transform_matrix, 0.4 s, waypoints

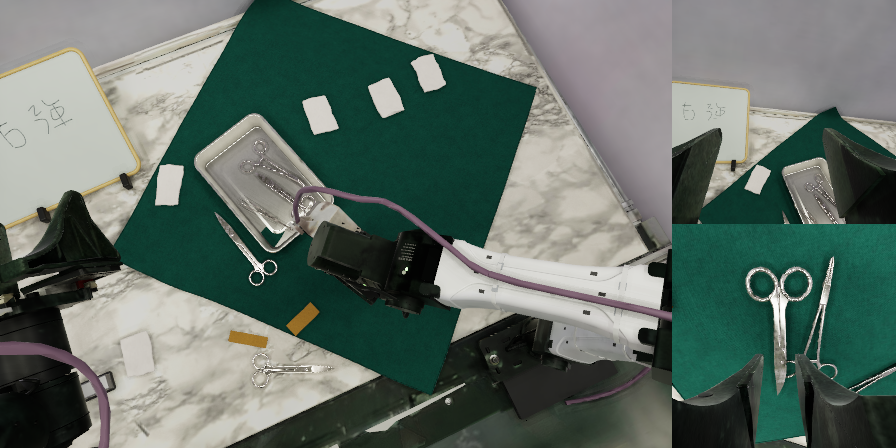R 210 -80 53, 29 16 -94, 50 -87 0, 28. L 358 222 372, 99 -8 12, -10 -97 24, 88. Camera 155 -2 774, 21 -9 -97, -40 -91 0
right matrix: 0.816 0.500 0.289 0.210 0.473 -0.866 0.163 -0.080 0.331 0.004 -0.943 0.053; gripper: 0.028
left matrix: -0.100 -0.103 0.990 0.358 0.246 -0.966 -0.076 0.222 0.964 0.236 0.122 0.372; gripper: 0.088

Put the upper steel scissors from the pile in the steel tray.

right matrix: 0.816 0.502 0.286 0.216 0.475 -0.865 0.163 -0.076 0.329 0.003 -0.944 0.015; gripper: 0.029
